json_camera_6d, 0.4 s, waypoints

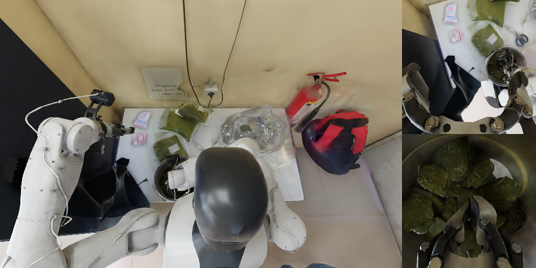R -123 240 1117, -13 18 97, 97 -19 17, 1. L -312 -29 748, 11 -14 98, 97 21 -7, 120. Camera 1183, 2 -41 -91
{"right": {"position": [-0.123, 0.240, 1.117], "rotation": [-0.213, -0.966, 0.146, 0.968, -0.188, 0.168], "gripper": 0.001}, "left": {"position": [-0.312, -0.029, 0.748], "rotation": [0.201, -0.967, -0.156, 0.974, 0.214, -0.075], "gripper": 0.120}}

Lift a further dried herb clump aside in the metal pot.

{"right": {"position": [-0.120, 0.238, 1.109], "rotation": [-0.215, -0.964, 0.157, 0.968, -0.190, 0.162], "gripper": 0.017}, "left": {"position": [-0.312, -0.029, 0.748], "rotation": [0.201, -0.967, -0.156, 0.974, 0.214, -0.075], "gripper": 0.120}}
